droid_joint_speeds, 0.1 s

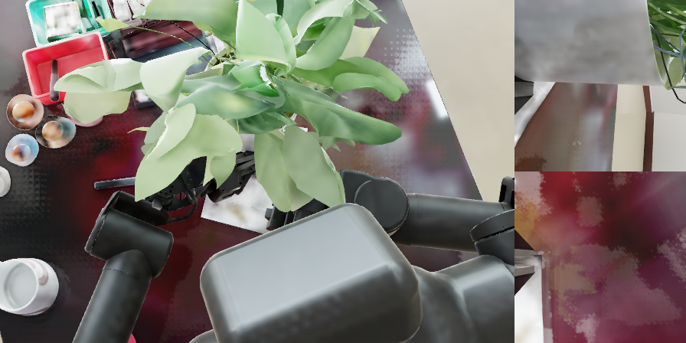R joints -3 -38 58 -123 67 7 80, 189 -54 32, 2 16 -99, 56 81 14, 10. L joints -4 22 -39 -88 1 1 -44, 316 -66 44, 10 -91 -39, -99 -12 1, 0. Camera 77 35 1153, 19 -7 -98, -34 -94 0

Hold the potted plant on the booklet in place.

[0.01, 0.00, 0.01, -0.01, 0.02, 0.01, 0.00, 1.00, 0.00, 0.00, 0.00, 0.00, 0.00, 0.00, 0.00, 1.00]
